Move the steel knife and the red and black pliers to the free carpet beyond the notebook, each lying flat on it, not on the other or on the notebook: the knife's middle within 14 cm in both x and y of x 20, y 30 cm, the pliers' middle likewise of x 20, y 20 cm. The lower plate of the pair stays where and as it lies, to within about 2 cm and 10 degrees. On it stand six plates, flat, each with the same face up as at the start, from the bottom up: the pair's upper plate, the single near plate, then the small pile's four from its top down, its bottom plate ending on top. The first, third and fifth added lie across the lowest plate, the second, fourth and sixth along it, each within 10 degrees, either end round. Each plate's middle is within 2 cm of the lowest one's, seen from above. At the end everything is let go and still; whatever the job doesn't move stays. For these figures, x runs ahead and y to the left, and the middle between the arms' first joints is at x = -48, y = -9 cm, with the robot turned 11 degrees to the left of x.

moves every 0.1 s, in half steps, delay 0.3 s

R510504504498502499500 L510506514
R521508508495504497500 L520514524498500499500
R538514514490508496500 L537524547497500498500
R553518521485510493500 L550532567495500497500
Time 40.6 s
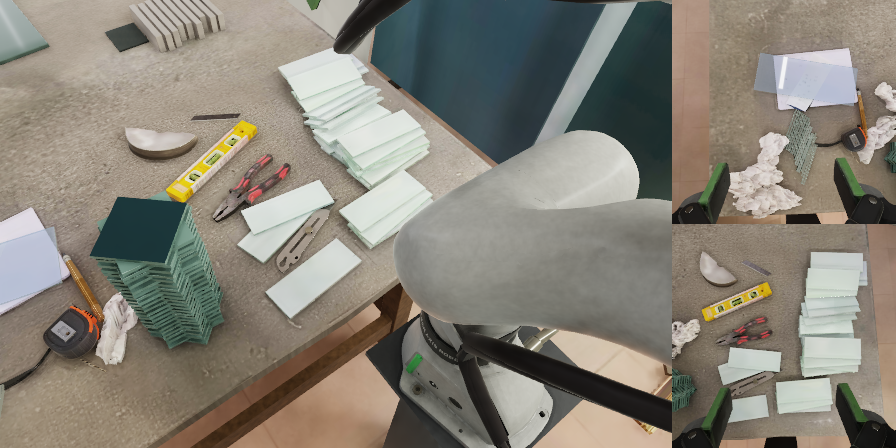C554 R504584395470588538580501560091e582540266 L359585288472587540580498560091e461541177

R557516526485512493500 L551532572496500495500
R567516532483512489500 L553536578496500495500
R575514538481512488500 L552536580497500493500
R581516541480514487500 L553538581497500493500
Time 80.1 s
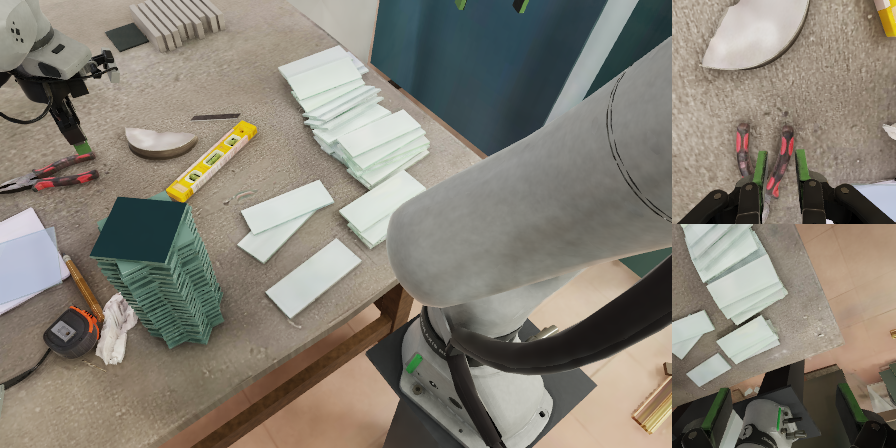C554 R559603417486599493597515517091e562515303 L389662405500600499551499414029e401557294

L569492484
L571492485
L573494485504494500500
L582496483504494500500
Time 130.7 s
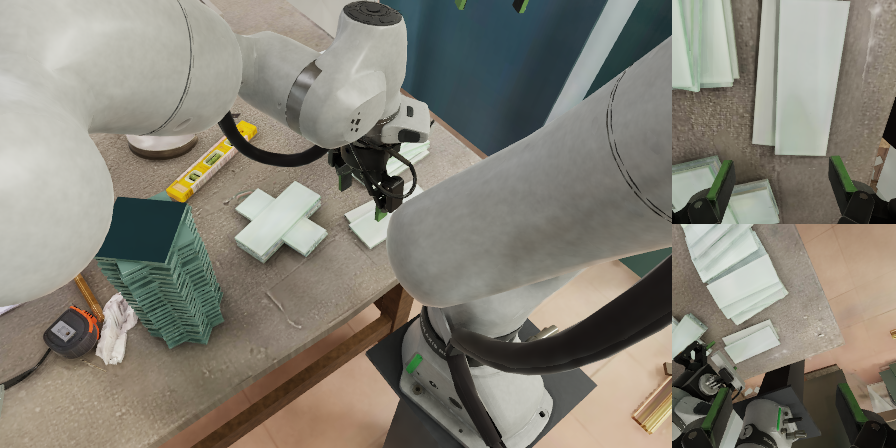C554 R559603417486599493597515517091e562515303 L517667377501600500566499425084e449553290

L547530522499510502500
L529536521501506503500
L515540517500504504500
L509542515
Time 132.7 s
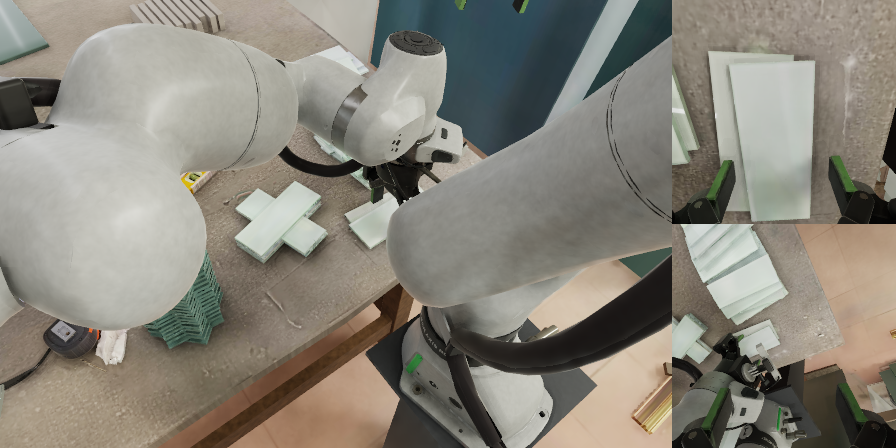C554 R559603417486599493597515517091e562515303 L528678379501600499561499421084e456568294

hold
hold
L497496498
L495496497
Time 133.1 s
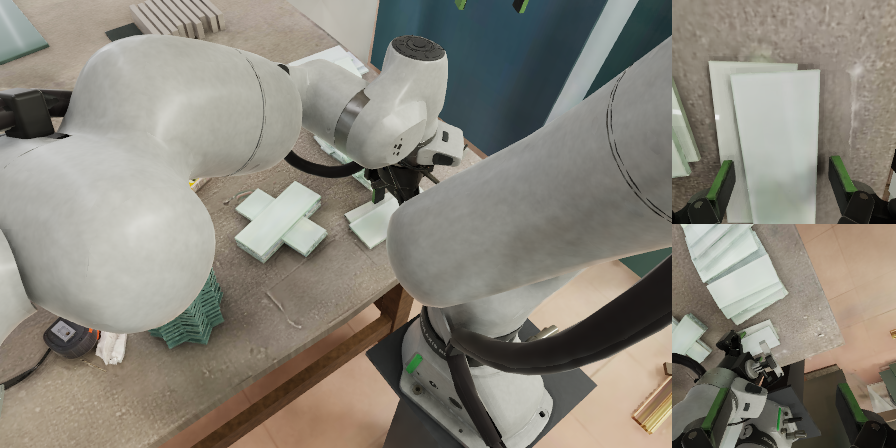C554 R559603417486599493597515517091e562515303 L529680380501600500560500420084e457570295

L495496497
L496498495
L498498496
L498498496
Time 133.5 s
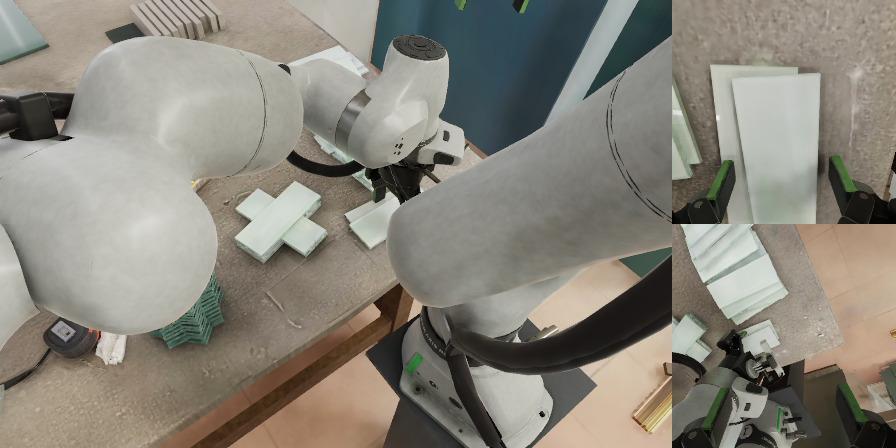C554 R559603417486599493597515517091e562515303 L529680380500600500560500420084e457570295

L498496496
L497496498
L497496498499500502460
L497496498499500502460
L498496499500500500460
L501498498500500500460
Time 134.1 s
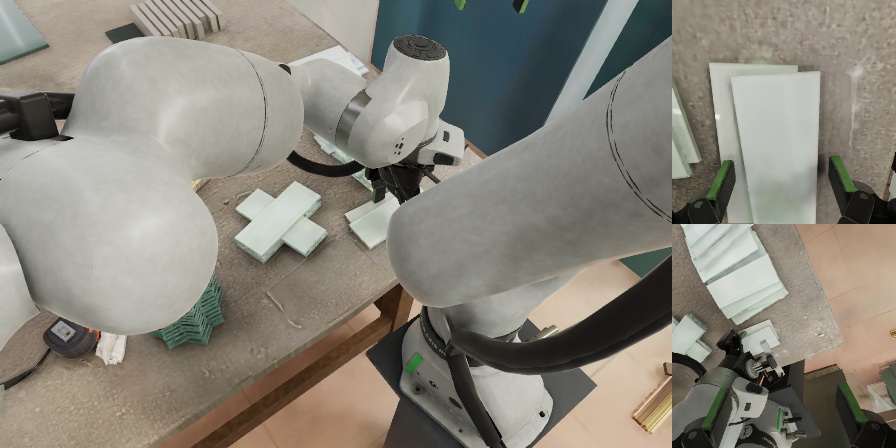C554 R559603417486599493597515517091e562515303 L529680380500600500560500420083e457570295

L502502497500500500460
L502502497500500500460
L501502498500500500460
hold
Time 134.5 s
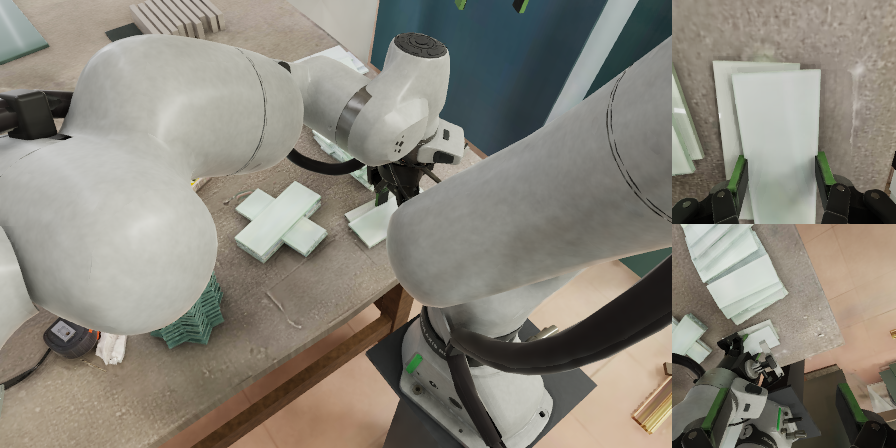C554 R559603417486599493597515517091e562515303 L528679380499600500560500420062e457570295

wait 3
L500484500
L500466500
L498428499
L497392498
L476394492498516499490
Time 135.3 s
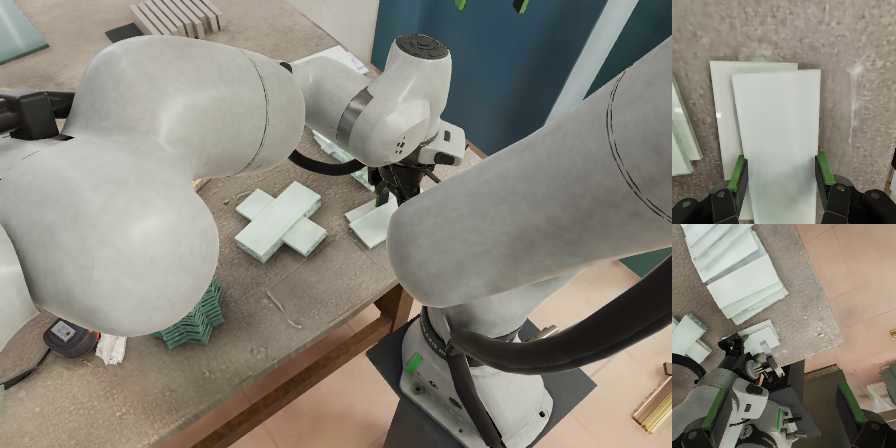C554 R559603417486599493597515517091e562515303 L529679380499600500560501420062e457569294

L457410485497532498490
L437448480495544497490
L425478477495550497490
L423494476495552497490
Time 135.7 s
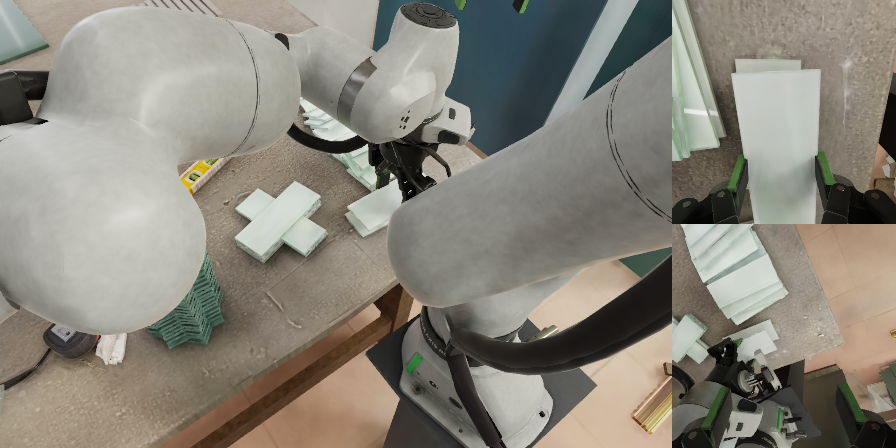C554 R559603417486599493597515517091e562515303 L527667382498600502557503418062e456564293

L427496478498554496490
L430494480500554496490
L432490481500556496490
L431486483502556497490
